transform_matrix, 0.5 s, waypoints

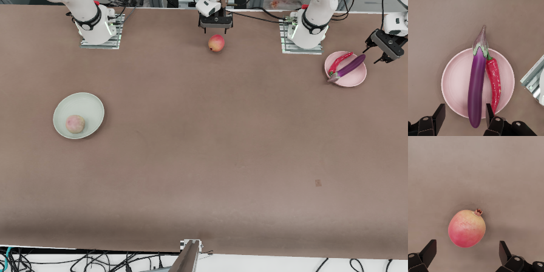R 62 67 120, -3 1 -100, -2 -100 -1, 89. L 216 720 168, -8 -7 -99, -76 -64 11, 60. Camera 875 33 1034, -32 -1 -95, -2 100 0
right matrix: 0.999 -0.020 -0.029 0.062 -0.019 -1.000 0.010 0.067 -0.029 -0.010 -1.000 0.120; gripper: 0.089
left matrix: 0.648 -0.757 -0.084 0.216 -0.762 -0.644 -0.071 0.720 0.000 0.110 -0.994 0.168; gripper: 0.060

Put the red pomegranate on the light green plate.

right matrix: 0.999 -0.034 -0.001 0.055 -0.034 -0.999 0.005 0.077 -0.001 -0.005 -1.000 0.113
left matrix: 0.651 -0.755 -0.080 0.215 -0.759 -0.648 -0.068 0.720 0.000 0.105 -0.994 0.169; gripper: 0.061
